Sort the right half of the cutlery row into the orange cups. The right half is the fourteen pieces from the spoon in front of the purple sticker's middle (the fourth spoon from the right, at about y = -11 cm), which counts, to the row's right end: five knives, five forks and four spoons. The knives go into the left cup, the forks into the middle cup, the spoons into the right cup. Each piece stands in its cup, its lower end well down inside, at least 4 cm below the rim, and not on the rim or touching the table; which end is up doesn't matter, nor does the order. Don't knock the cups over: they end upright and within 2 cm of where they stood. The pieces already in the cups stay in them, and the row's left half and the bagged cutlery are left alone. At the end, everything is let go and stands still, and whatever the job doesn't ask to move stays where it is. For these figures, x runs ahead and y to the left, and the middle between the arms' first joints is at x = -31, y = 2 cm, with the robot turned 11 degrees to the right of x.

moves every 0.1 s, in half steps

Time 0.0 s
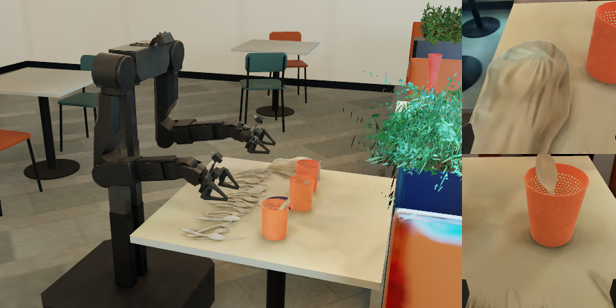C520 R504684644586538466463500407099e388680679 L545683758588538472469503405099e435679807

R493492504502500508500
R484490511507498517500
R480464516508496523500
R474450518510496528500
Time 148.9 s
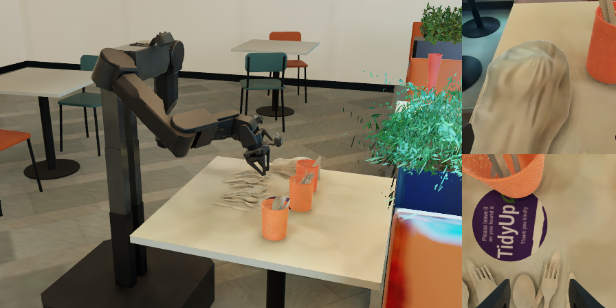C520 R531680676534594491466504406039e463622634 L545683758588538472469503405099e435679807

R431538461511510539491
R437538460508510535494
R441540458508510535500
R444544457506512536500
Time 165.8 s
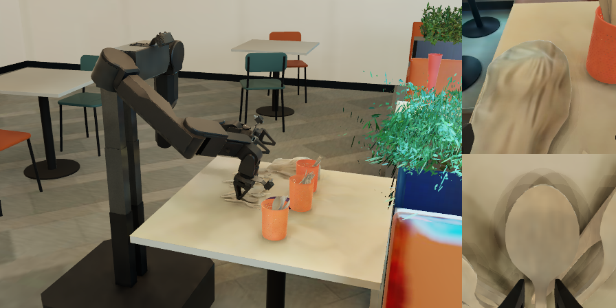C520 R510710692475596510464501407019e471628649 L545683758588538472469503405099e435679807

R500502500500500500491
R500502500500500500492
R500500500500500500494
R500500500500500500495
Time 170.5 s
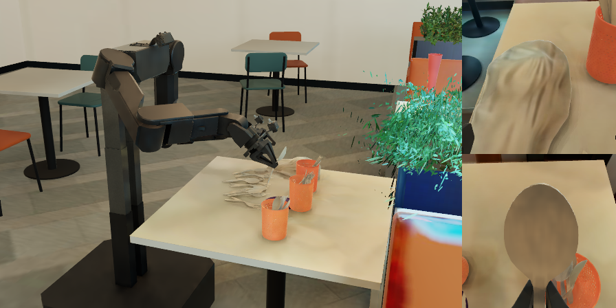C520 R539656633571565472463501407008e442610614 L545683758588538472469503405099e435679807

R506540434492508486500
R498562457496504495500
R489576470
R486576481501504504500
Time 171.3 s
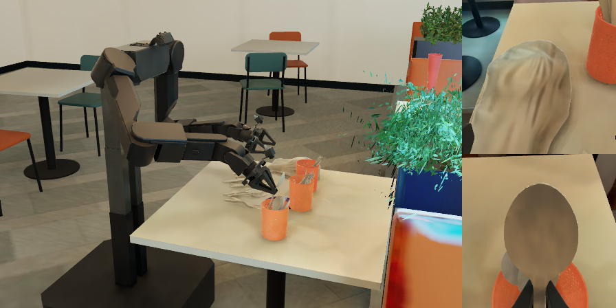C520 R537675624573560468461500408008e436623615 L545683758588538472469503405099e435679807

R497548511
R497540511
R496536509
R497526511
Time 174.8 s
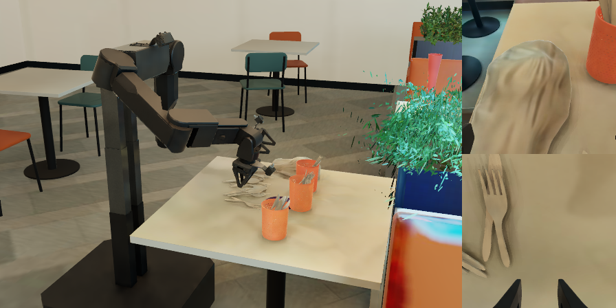C520 R510689672479597513453502412025e462617631 L545683758588538472469503405099e435679807

R497540549504502513500e536504540
R502546537
R506546528
R498556521
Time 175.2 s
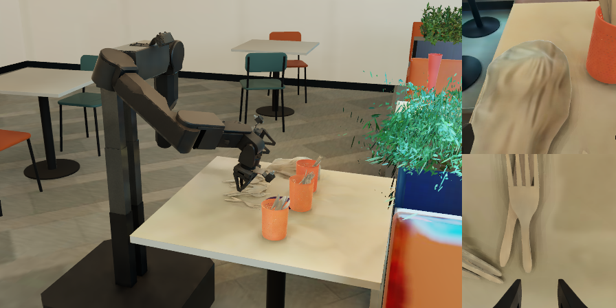C520 R510698680476596513454500411025e467620638 L545683758588538472469503405099e435679807

R501548510
R506534507
R508524506
R505522505
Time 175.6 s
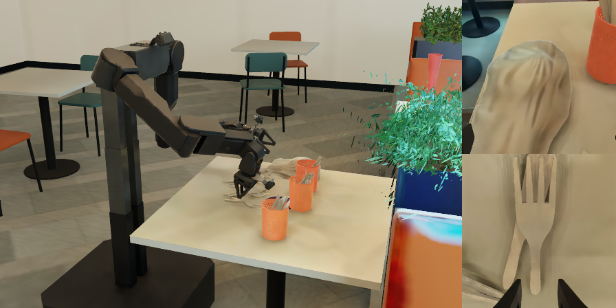C520 R511705683475596513453500412025e468625642 L545683758588538472469503405099e435679807

R502518501e507500509
R504514501e506498507
R501506498
R505500495
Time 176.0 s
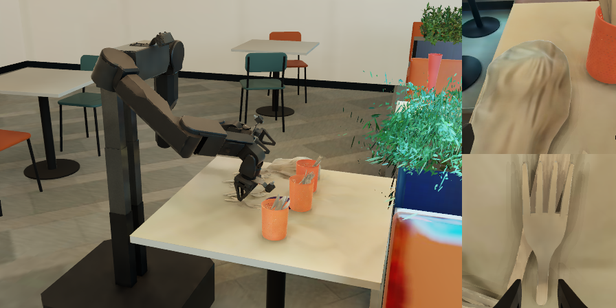C520 R511707684475596514453501412025e469626643 L545683758588538472469503405099e435679807

R504496493
R504498493
R501500496
R501500496
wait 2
R503500497
R505500495499502498500
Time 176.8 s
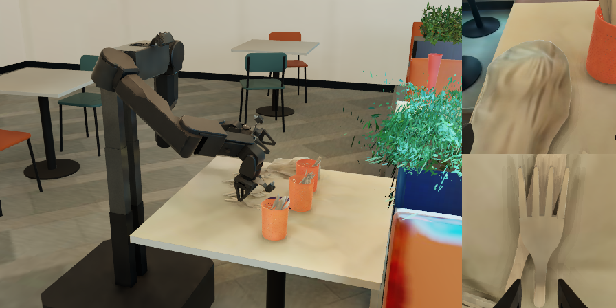C520 R511708683476596513453500412025e469626644 L545683758588538472469503405099e435679807

R505502496
R504504499
R501508498
R500510500
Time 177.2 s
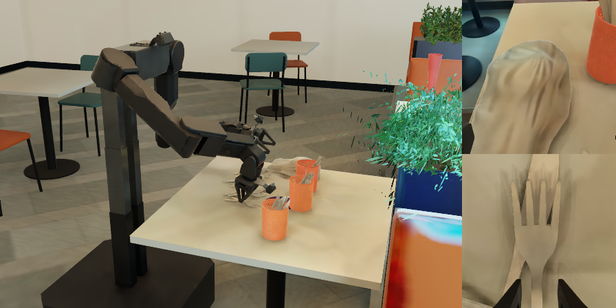C520 R512708682476596512452500412025e469626644 L545683758588538472469503405099e435679807

R501510504
R500510506
R496512507
R494512508
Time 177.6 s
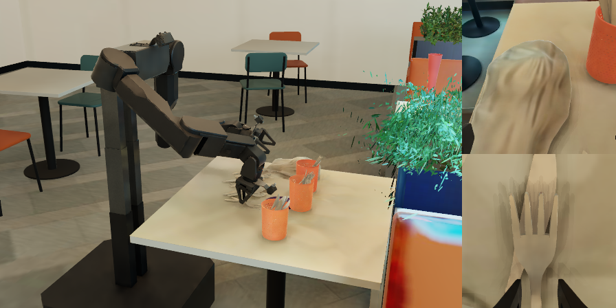C520 R513709681477597512452500412025e469626644 L545683758588538472469503405099e435679807

R494512508
R496512507
R496508509502500501495
R496506509502500501495
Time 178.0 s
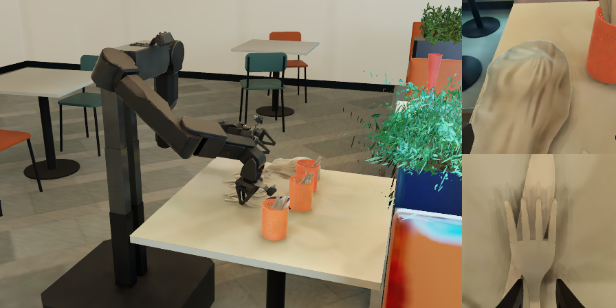C520 R512710681477597512452499412021e469627644 L545683758588538472469503405099e435679807

R496506509502500501491
R496504509502500499491
R496504509502500499492
R494502510502500501495
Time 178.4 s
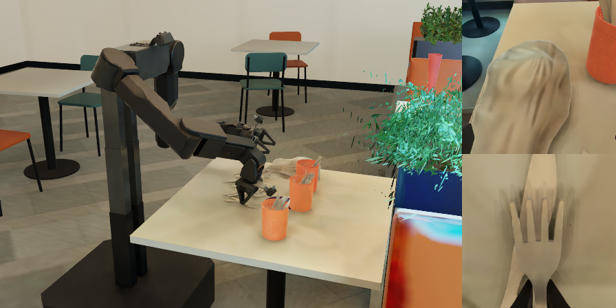C520 R512711681477597512452500412009e469627644 L545683758588538472469503405099e435679807

R498502507502500501495
R498502507502500499495
R497502503500500500495
R496492501500500500506
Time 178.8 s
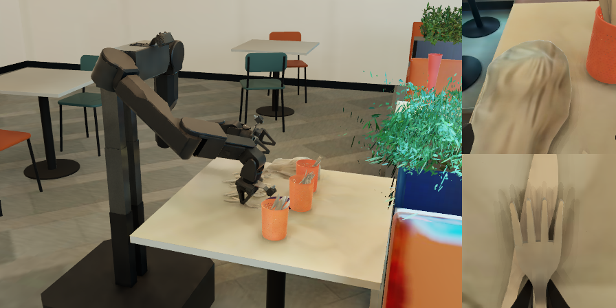C520 R512711682477596513451500413009e469627644 L545683758588538472469503405099e435679807

R498484499
R505450503495498491500
R513418501491498484500
R526426505495496483500
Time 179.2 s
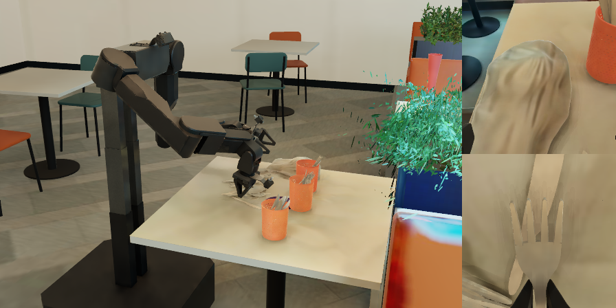C520 R511703685480598510452499412009e469625643 L545683758588538472469503405099e435679807

R536452502498498486500
R526478503498500494500
R524482506496500495500
R525484508496500495500
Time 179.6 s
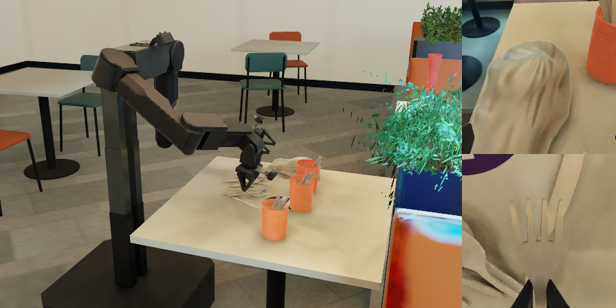C520 R514700688484598510453501412009e470623644 L545683758588538472469503405099e435679807

R526482503496500495500
R526482497496502495500
R526482497496502495500
R525484499496502495500
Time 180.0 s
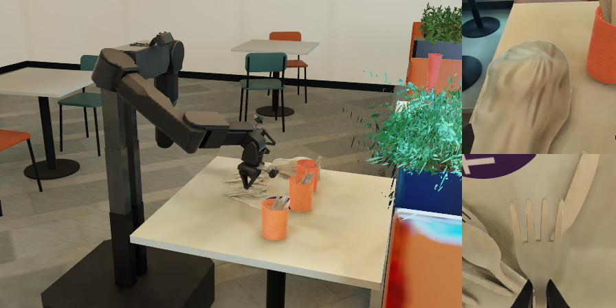C520 R516699689485598509453501412009e472622645 L545683758588538472469503405099e435679807

R522484496496502495500
R519486493
R516486489
R516486489
R516486489
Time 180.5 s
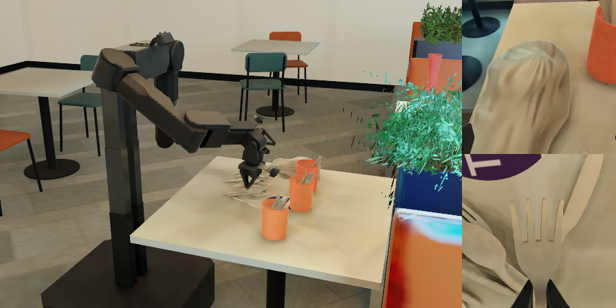C520 R517699690485598509453501412009e472622646 L545683758588538472469503405099e435679807

R516486489
R512490490
R505496495
R501500498
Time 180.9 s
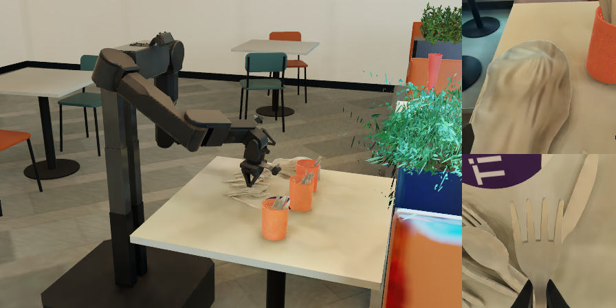C520 R519697689487599508452501412009e473621646 L545683758588538472469503405099e435679807

hold
R513486494495498491500
R525472491493496481500
R539448491490492472500
R545436491488488464500
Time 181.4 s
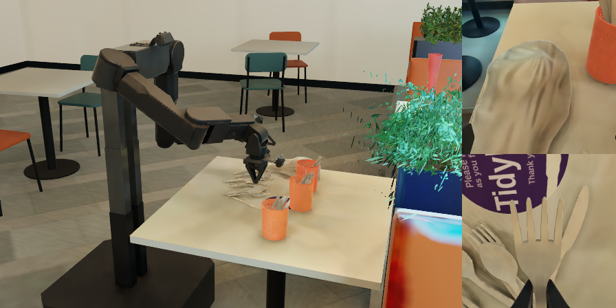C520 R526691687503600500455501411009e473619645 L545683758588538472469503405099e435679807

R548430485487488460500
R546430485489488461500
R546430485487488462500
R548428485487490460500
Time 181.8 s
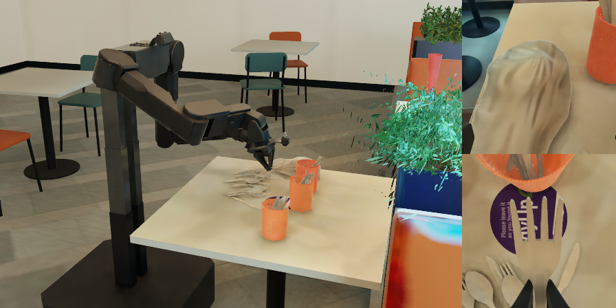C520 R538677684532594491463504407009e473614642 L545683758588538472469503405099e435679807

R548432487487490460500
R548436485487488462500
R545446483488490466500
R547452481489492468500e491508490
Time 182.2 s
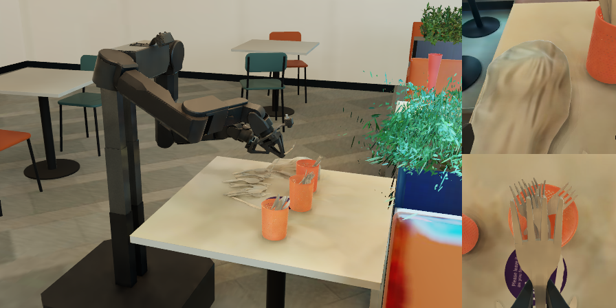C520 R550663681559579485471503404009e472612640 L545683758588538472469503405099e435679807

R547470481490494472500e490516494
R543488482494496477500
R534514480493498483500
R536520480491498484500
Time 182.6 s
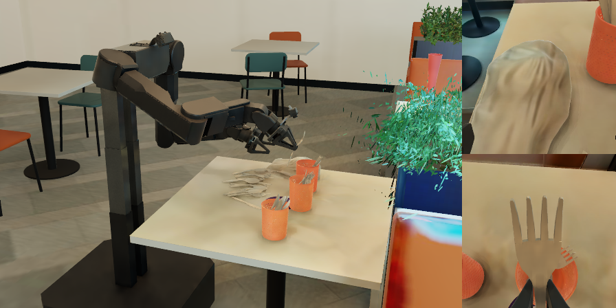C520 R561657678575564483477502403009e471614640 L545683758588538472469503405099e435679807

R533528485493498483500
R531536491494498485500
R516560500
R508572500
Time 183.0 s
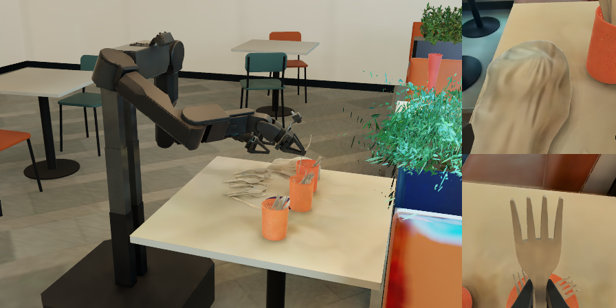C520 R567662676581555482479500402009e471619642 L545683758588538472469503405099e435679807

R496574501
R488574503e485552514
R485570506e483552513
R484570509505500505500
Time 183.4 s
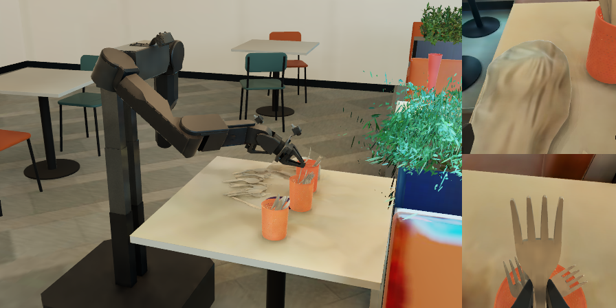C520 R567673675581556482478500402009e469627645 L545683758588538472469503405099e435679807

R488556508
R489546505
R490538509
R491534511
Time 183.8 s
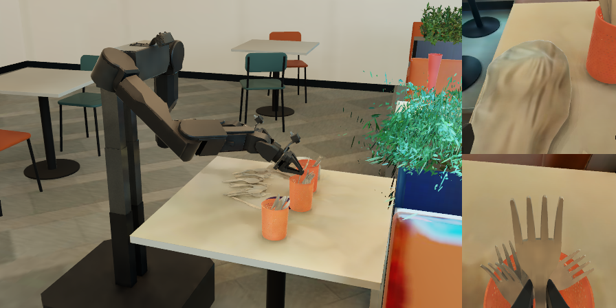C520 R566679675581556482478500402009e468630646 L545683758588538472469503405099e435679807

R491524511
R492518508
R494514508
R492514508
R492514508
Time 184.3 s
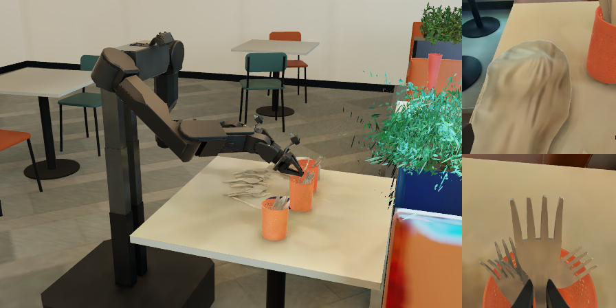C520 R566680675581556482478500402009e468631646 L545683758588538472469503405099e435679807

R492514508
R494512510
R498504507
R499502504
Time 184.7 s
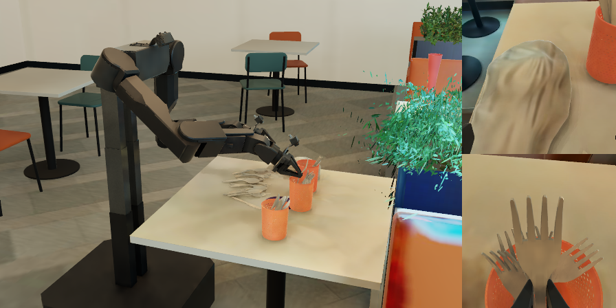C520 R565681676580557482478500402009e467632646 L545683758588538472469503405099e435679807

hold
hold
R500496500500500500514
R500492500500500500514
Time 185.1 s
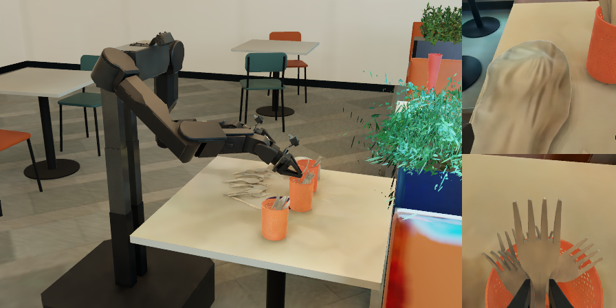C520 R565681676580557482478500402016e467632646 L545683758588538472469503405099e435679807

R480482503501502502520
R461470503502504506512
R451460512509506516512
R448460500513512525507
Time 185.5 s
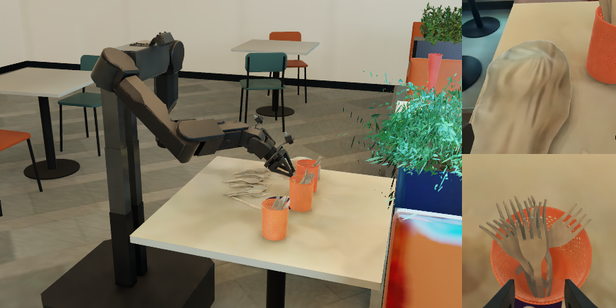C520 R556680678571567480471503404036e467631644 L545683758588538472469503405099e435679807

R452452501516514527510
R450454499516516527507
R445478495514516529500
R442498487515516531500
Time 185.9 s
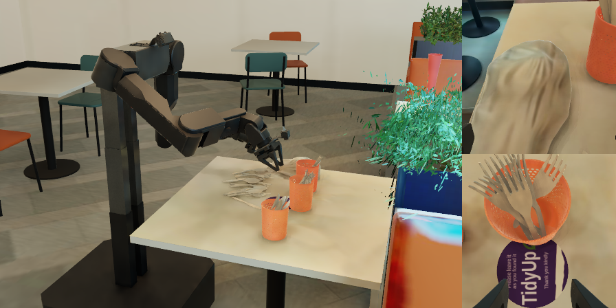C520 R544676680551584483458507410043e469624642 L545683758588538472469503405099e435679807

R448518479515518533495
R456526475513520532495
R463530471512520530494e495506495
R469534469512520530500e493508496
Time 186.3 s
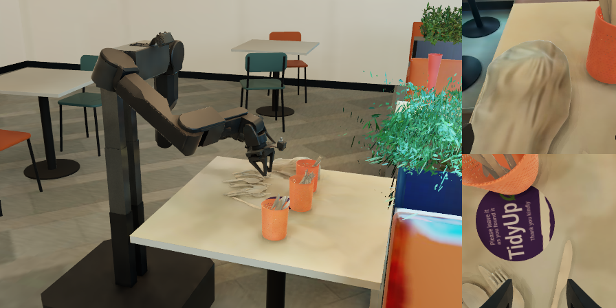C520 R534681680529595489449506414037e468623641 L545683758588538472469503405099e435679807

R471538469512522528495
R460548476513522532500
R466544476512520528500
R471540479512518528500
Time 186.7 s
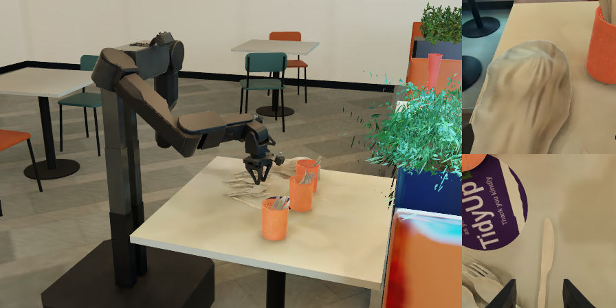C520 R528688676509599496437503422032e468625641 L545683758588538472469503405099e435679807

R468550482507512519500
R465560485500506506500
R466568497
R477562498
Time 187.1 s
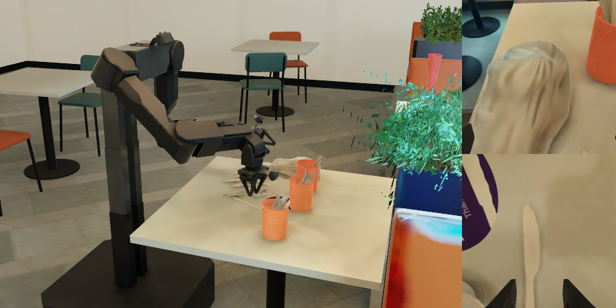C520 R521701676500600500433500426032e465632643 L545683758588538472469503405099e435679807

R497544497
R505536503
R505528511
R505524509
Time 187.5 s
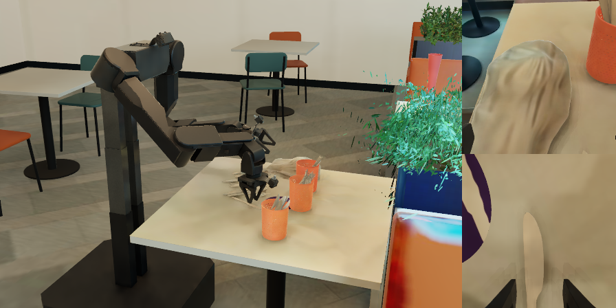C520 R522707678501600500433500426032e464636646 L545683758588538472469503405099e435679807

R504520501
R502516499
R499510498
R501504496
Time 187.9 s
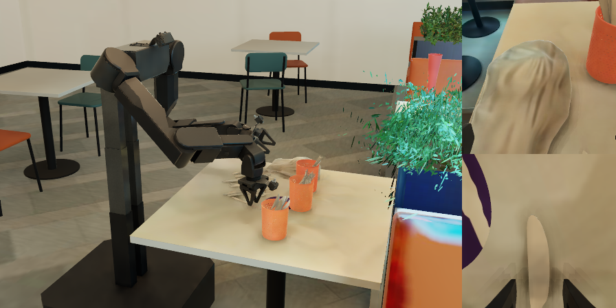C520 R522710678500600500433500426032e464638647 L545683758588538472469503405099e435679807

R503500495
R503500495
R503500495
R503500495
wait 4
R501500502
R501500504
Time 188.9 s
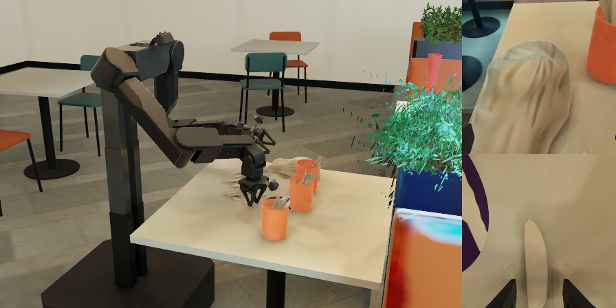C520 R522710678500600499432499426032e464638648 L545683758588538472469503405099e435679807

R499504504
R499506504
R496510501
R494516502
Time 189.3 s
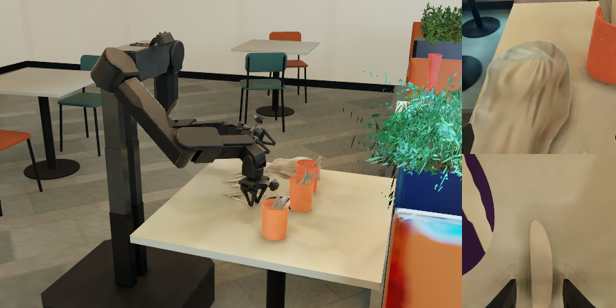C520 R523711678501600499432500426032e464638648 L545683758588538472469503405099e435679807

R494516502
R496512501
R496510501
R496510501
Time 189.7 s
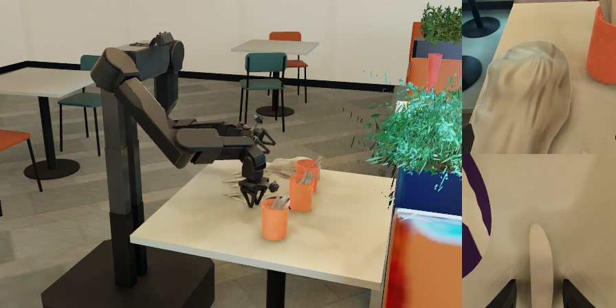C520 R523712678501600499432500426032e464639649 L545683758588538472469503405099e435679807

R496512501
R496512499
R494512500501500502495
R494512500501500502495
R494512500501502502491
R492512500501500502491
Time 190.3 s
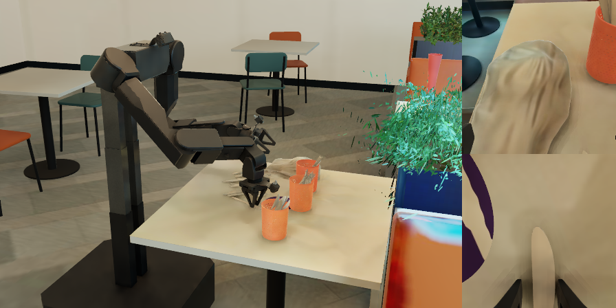C520 R523712678501600500432501427024e464639649 L545683758588538472469503405099e435679807

R490512503501500502491
R491512505501498502491
R488510503501498502492e497508503
R488510503501500504494
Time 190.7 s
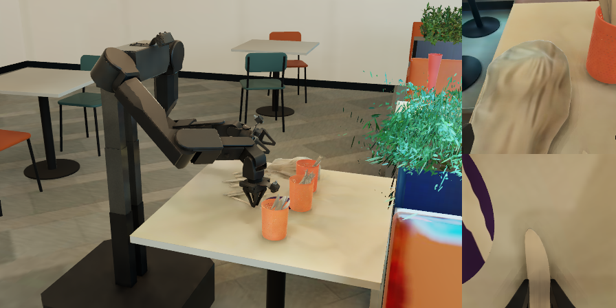C520 R523712678502600499432501427014e464639649 L545683758588538472469503405099e435679807

R488510503501500502495
R490510503501500502495
R488500503499500502505
R488492503
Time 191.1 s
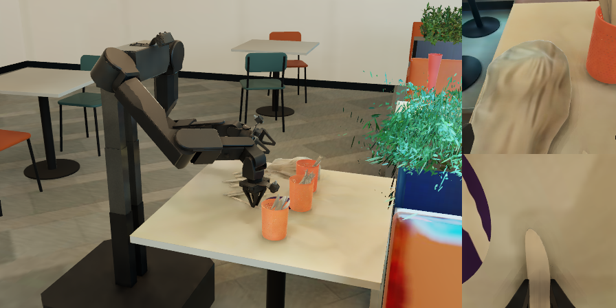C520 R523712678501600499431500427014e464639649 L545683758588538472469503405099e435679807

R497458505494498493500
R506424507488498487500
R519432517492494488500
R533452514495494489500
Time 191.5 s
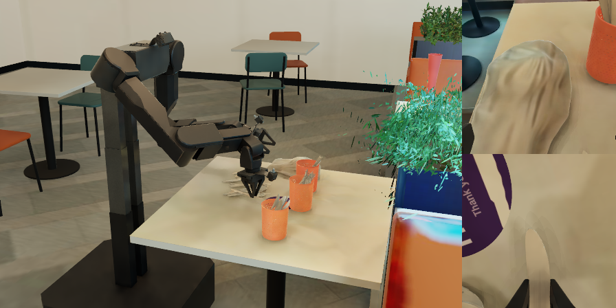C520 R523703681505600494432499427014e465637648 L545683758588538472469503405099e435679807

R525476514496498493500
R519486522
R519486515
R518486505
